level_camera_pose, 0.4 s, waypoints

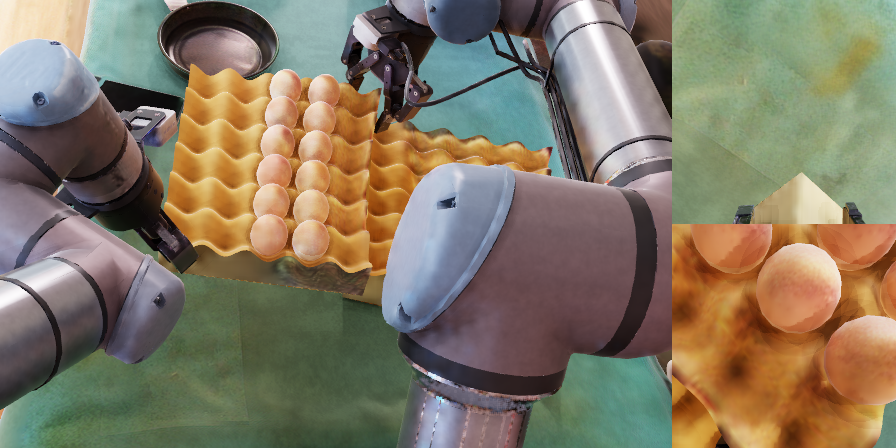R 169 726 762, -18 98 -6, -63 -7 77, 64. L -65 728 503, 31 93 18, -69 9 72, 54. Camera 909, 14 79 60, 98 -17 0
R542682440482598494437493577064 L484682376531593518431509572054

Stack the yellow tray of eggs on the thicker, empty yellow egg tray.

R582684445482598495441494581025 L521685385533593517436509576025
